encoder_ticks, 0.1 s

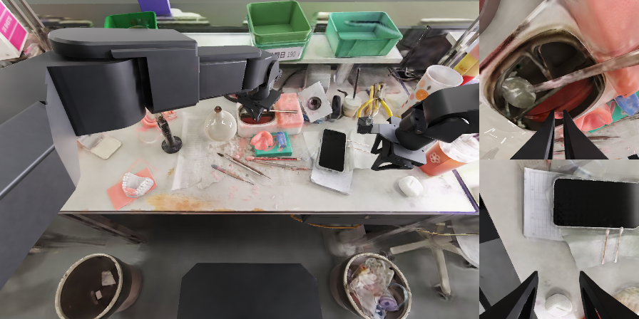R joints -66 61 94 -97 -59 32 53, 477 -294 96, 5 15 -99, 96 -27 0, 44. L joints 70 -3 -98 54 85 19 -70, 638 -15 67, -1 -1 -100, -57 -82 1, 9. Torso joints 36. Base. Camera 218 25 538, 51 2 -86, 1 -100 -2
1296,2747,3120,948,1381,2413,2648,44,2843,2015,935,2664,3021,2263,1249,9,36,0,0,2048

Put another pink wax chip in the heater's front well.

1296,2747,3120,948,1381,2413,2648,45,2847,2021,916,2652,3030,2257,1259,4,36,0,0,2048
